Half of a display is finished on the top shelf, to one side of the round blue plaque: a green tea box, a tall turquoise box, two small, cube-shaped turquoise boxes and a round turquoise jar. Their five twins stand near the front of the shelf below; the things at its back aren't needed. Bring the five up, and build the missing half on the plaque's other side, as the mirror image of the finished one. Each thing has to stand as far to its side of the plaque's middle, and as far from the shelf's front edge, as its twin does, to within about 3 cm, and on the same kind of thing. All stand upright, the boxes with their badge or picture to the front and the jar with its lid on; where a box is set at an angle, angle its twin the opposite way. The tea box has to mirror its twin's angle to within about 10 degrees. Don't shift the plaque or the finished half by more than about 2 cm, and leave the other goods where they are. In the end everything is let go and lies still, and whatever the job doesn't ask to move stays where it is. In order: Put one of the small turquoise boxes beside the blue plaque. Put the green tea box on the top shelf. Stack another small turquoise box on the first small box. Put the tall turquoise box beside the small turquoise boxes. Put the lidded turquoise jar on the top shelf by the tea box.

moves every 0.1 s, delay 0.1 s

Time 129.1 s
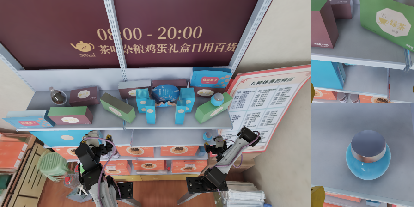C556 R600795360484551584598499519094 L420705335487541590599500514094

hold
hold
hold
R499507511500501501500
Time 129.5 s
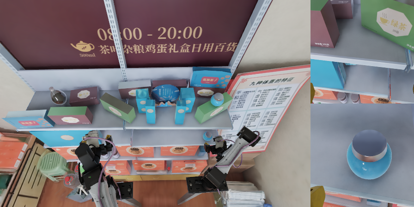C556 R600795360484552584598500519094 L420705335487541590599500515094

R498513522499503501500
R496518533499503501500
R499519539499504501500
R504512528500505500500
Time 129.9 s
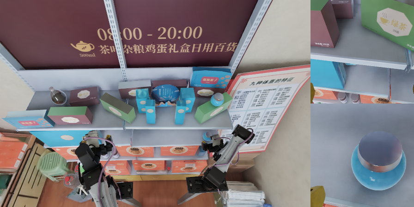C556 R596800366482553583598501520094 L420705335487541590599500515094

R504511525500504500500
R503512523501501499500
R501510518
R500509517
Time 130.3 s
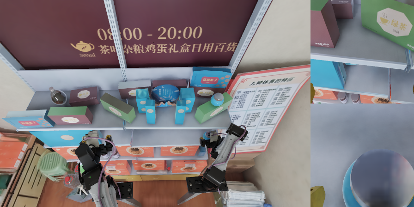C556 R595804375484552584598500519094 L420705335487541590599500515094

R500508514
R501508510
R502505506
R503503502
